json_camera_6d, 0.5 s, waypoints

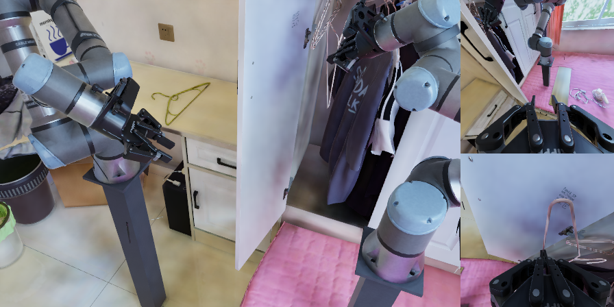R 276 -255 996, -47 10 88, 37 -88 29, 4. L -140 -5 825, 76 48 45, -5 72 -69, 41. Camera 974, 0 -76 -65
{"right": {"position": [0.276, -0.255, 0.996], "rotation": [-0.803, -0.463, -0.377, 0.369, -0.881, 0.295], "gripper": 0.004}, "left": {"position": [-0.140, -0.005, 0.825], "rotation": [0.651, -0.503, -0.569, -0.047, 0.721, -0.691], "gripper": 0.041}}

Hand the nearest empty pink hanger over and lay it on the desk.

{"right": {"position": [0.276, -0.238, 0.967], "rotation": [-0.772, -0.586, -0.247, 0.446, -0.776, 0.445], "gripper": 0.000}, "left": {"position": [-0.149, 0.025, 0.794], "rotation": [0.524, -0.486, -0.699, -0.139, 0.761, -0.634], "gripper": 0.040}}
